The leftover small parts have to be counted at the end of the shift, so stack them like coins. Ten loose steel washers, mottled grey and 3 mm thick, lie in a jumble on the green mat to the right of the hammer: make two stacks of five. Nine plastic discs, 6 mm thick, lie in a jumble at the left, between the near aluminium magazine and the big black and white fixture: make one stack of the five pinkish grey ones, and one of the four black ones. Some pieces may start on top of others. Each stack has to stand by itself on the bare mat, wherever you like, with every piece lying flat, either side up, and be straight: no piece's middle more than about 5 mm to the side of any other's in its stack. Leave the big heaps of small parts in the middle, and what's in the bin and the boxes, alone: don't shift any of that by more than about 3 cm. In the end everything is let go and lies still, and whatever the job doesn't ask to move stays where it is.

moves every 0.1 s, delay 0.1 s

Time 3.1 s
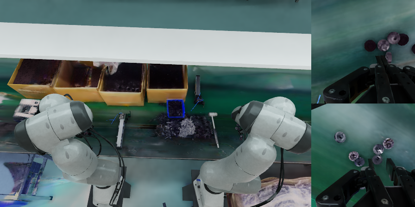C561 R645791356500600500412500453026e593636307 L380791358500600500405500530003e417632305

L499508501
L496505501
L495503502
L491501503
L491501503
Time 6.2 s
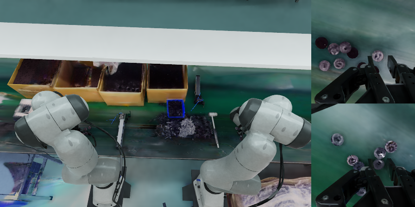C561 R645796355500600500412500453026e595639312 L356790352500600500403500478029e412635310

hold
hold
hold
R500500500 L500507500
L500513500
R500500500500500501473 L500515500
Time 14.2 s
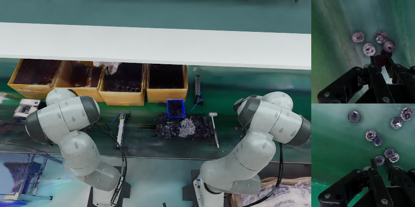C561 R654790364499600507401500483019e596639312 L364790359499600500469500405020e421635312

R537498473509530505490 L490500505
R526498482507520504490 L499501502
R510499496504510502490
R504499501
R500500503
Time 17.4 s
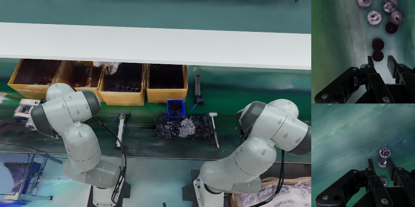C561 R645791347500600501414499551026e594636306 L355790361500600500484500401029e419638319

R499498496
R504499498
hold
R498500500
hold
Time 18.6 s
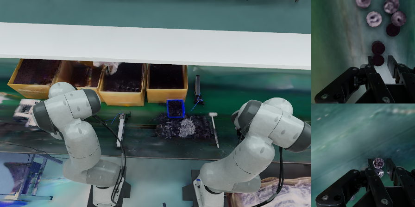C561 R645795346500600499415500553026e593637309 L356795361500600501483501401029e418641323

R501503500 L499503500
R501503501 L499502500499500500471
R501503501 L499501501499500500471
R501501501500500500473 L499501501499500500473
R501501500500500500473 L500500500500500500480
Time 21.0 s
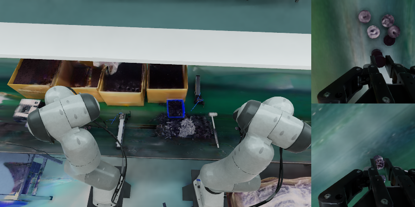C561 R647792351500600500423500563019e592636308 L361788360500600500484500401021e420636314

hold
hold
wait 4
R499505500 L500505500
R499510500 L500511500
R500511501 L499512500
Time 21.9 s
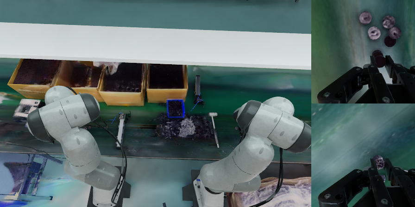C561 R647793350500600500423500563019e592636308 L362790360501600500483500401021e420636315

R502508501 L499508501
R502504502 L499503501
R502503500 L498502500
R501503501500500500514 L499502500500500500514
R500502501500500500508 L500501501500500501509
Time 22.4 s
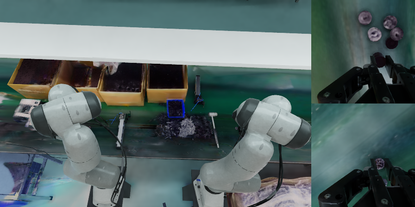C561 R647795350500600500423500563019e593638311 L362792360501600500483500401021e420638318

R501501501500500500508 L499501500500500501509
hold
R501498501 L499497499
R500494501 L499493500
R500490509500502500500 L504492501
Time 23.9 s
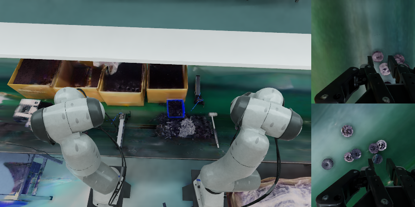C561 R648791370500600500431500573026e590641318 L380790363500600500484500401029e425635312

hold
R501506501 L499506500
R501512501 L499513500
R501513501 L499515501
R501510501 L501512502
R500504502 L501506502
R500503501 L499504499
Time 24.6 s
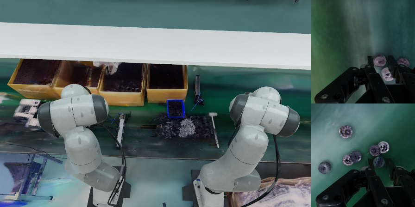C561 R648795370500600500432500573026e591643321 L380795363500600500483500401029e426637317

R500503501 L499502501500500500471
R500502501 L500501501499500500471
R501502500500500500474 L500501500499500500473
R501501500500500500473 L500501500499499500480
R500501501500500500477 L500501500500499500480
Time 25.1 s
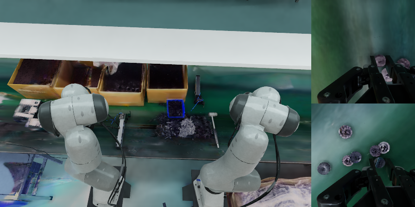C561 R648796370500600500432500573019e591643321 L380795363500600500484500401021e426637318

R499501501500500500481 L500501500500500500480
R499501501500500500481
R500501500500500500481
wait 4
L500497500
L500494500
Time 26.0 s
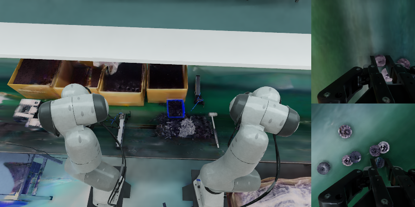C561 R648796370500600500432500573018e591643321 L380795363500600500484500401021e425637316

R500497500 L500483499
R500494500 L500473498
R500486496500503500490 L488480492
R500479491499507500490 L475494486
R499484469499522501490 L479502490
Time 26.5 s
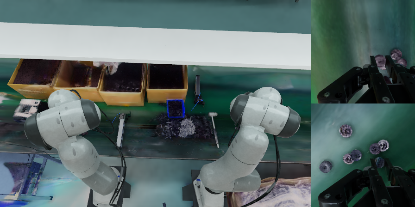C561 R648792369500600500435500576018e590641318 L374788360500600500484500401021e422633307

R499494452500536500490 L497501500
R499500452500531499490 L505500504
R498498468500522499490
R498497488500511501490
R500499496
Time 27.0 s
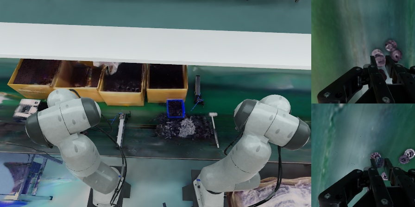C561 R648791351500600500477500597018e590636309 L373788360500600500484500401021e422633309

hold
hold
hold
hold
R499504500 L500504500
R500509500 L499510500
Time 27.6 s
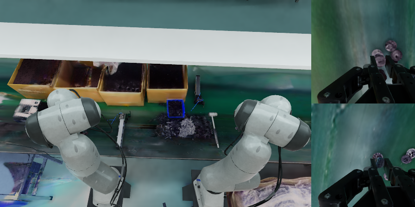C561 R648791351500600500477500597018e590637310 L373788360500600500484500401021e422634310

R501510500 L498511500
R501508501 L499508501
R500503501 L500502502
R501502500 L499501500
R501501500500500499514 L499501500500500500514
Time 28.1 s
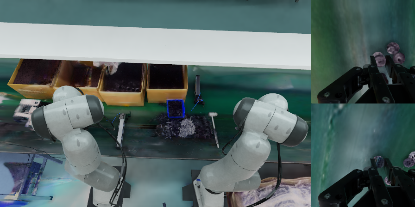C561 R648794351499600500477500597018e590638313 L373792360500600500484500401021e423636314

R500501501500500499508 L500501501500500500509
R500500500500500499508 L499501500500500500509
R500501499
R500497500 L500497500
R499493500 L500493500
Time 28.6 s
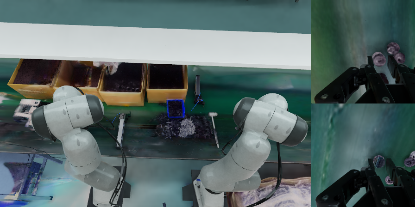C561 R648794351500600500477500597026e590638312 L373792360500600500484500401029e423635314

R498489507501508502500 L500491500
R495489512502515505500 L501493498
R494493523502524509500 L507496490
R492498530502532511500 L514499482
R494501528501527509500 L516501480
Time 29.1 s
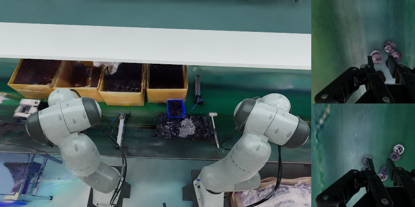C561 R646790359490599505513497599026e590637311 L375789357500600500484500401029e422633308

R497502519500519507500 L512502483
R498501507500509504500 L506501492
R500499503 L503500497
hold
hold
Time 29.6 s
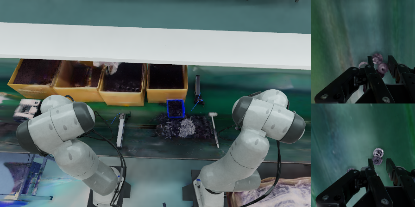C561 R645791364485599507529498596026e590640315 L378790353500600500484500401029e419631303

hold
hold
hold
hold
hold
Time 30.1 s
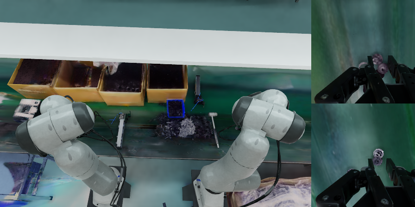C561 R645791364485599507529498596026e590640316 L378790353500600500484500401029e420632304

hold
R499505500 L500508500
R499511501 L500515501
R499513501 L499517501
R500511502 L500512502
R500505502 L499504502
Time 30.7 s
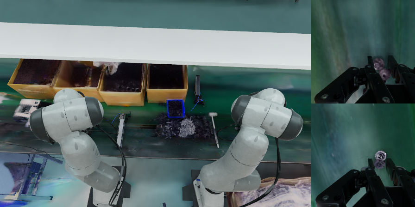C561 R644795364485599507529498596026e591641318 L379795353500600500484500401029e423635312

R501503501 L498503499
R501502501 L500502501500500501471
R500502501 L500502500500500501471
R501501501500500499474 L500501500500500500473
R501501500500500499474 L500501500500500500480
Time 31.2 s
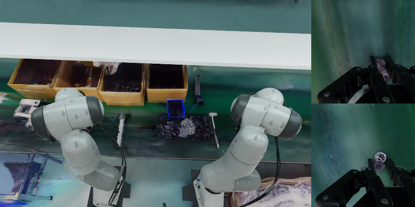C561 R644795365485599507529497596023e591642319 L378795353500600500484500401021e423635314

R500501500500500500477 L500501500500500500480
R499501500500500500481 L500501500500500500480
R499501500500500500481
R499501500500500500481
hold
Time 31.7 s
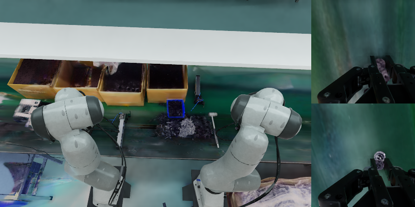C561 R644795365486599508529497596019e591642319 L378795353500600500484501401021e423635312

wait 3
L500497500
L500494499
R500498499 L500482500499501500490
R501494499 L500473500500502500490
R504485485497500495490 L494477512500515499490
R507477473494500489490 L487486521500529499490e500500498
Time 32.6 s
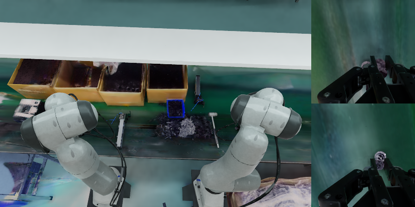C561 R645794363488599506529498596019e590641317 L377788356500600501474501404021e421632305

R505482465493500486490 L489494516499518500490e512503515
R503493467494500486490 L498502508499506501490
R506499480496500491490 L502502501
R503498495499500497490 L498499499
R502496504
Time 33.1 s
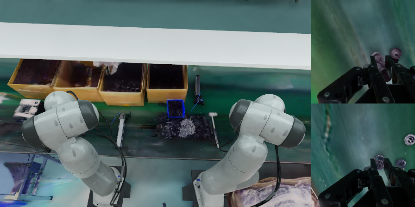C561 R646790351506600497528502596019e586636310 L374786360500600500459500409021e421632305

R502497501
hold
hold
hold
hold
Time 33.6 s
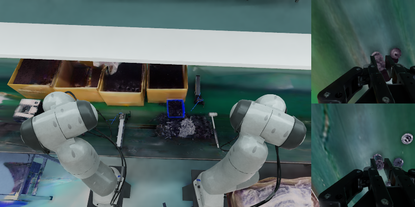C561 R647789351505600497529501596019e586636310 L375786360500600500459500409021e421632305

hold
hold
R500505501 L500505500
R501510501 L500510500
R502512501 L500511500
R502509501 L500507502
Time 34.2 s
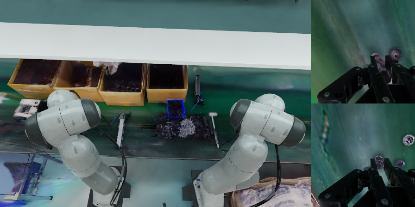C561 R647792351505600497529502596019e586637311 L374790359499600500459500409021e423633309

R500504502 L500503502
R501502501 L499502501
R501502500500500500514 L501502501500500500514
R501502501500500500508 L501501501500500500509
R501502501500500500508 L500500500500500499509
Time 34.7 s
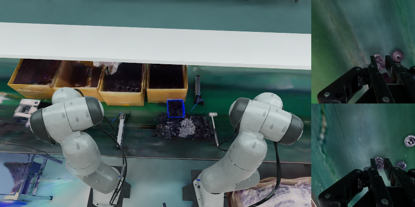C561 R647793351505600497529501596026e587638313 L374791360500600500459500409026e424634311

R501501501
R501497500 L500496501
R500493500 L501493501
R498492503 L501492500
R495494506 L501493498
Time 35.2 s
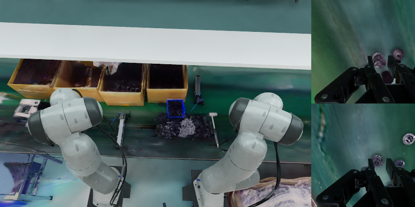C561 R647791352505600498529501596026e586638313 L374788360500600500459500409029e422633308

R491497522501501502500 L499496487499509500500
R486499536502501504500 L497499476499517500500
R487501536502500504500 L495503473501517500500
R491503525 L496506478501515500500
R496502510 L498505489500508500500
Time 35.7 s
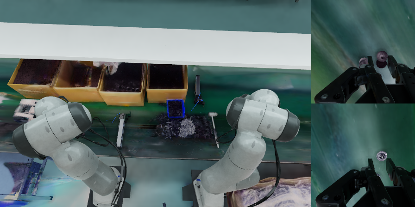C561 R642791365501600500529500596026e585639315 L373789350500600500438500422029e417631301

R498500503 L500502497
hold
hold
hold
hold
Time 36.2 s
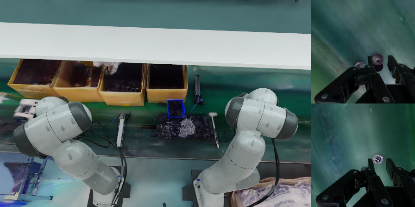C561 R641791366501600500529500596026e584640317 L373789350500600500437500423029e418632304

R500506501 L500508500
R500512501 L500516500
R501513501 L500518500
R501510501 L501513502
R500504502 L499504503
R501503501 L498503499
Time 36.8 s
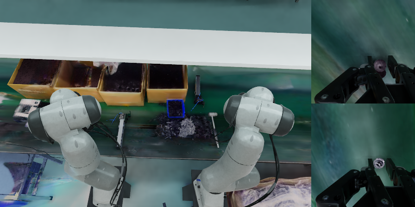C561 R641796366501600500529500596026e585642320 L372795350501600500437500422029e421635313

R501502501 L500502501500501501471
R500502500 L500501501500501501471
R500501500500500501474 L500501500500500500473
R500501500500500501474 L500501499500500500480
R500500500500500500477 L500500500500500500480
